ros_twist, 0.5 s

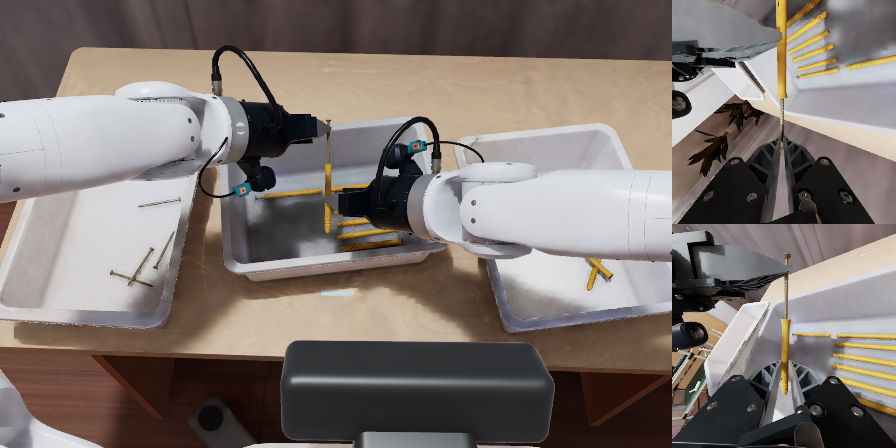R 446 40 133, 40 71 -58, 41 -70 -58, 7. L 531 54 191, 47 -71 -52, 41 70 -59, 3. Camera -10 32 835, 51 1 -86, 1 -100 0

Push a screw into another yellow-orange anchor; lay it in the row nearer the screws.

right_twist: {linear: {x: 0.000, y: 0.000, z: 0.000}, angular: {x: 0.00, y: 0.00, z: 0.00}}
right_gripper: {position: 0.000}
left_twist: {linear: {x: -0.040, y: -0.001, z: -0.028}, angular: {x: 0.00, y: 0.00, z: 0.00}}
left_gripper: {position: 0.000}
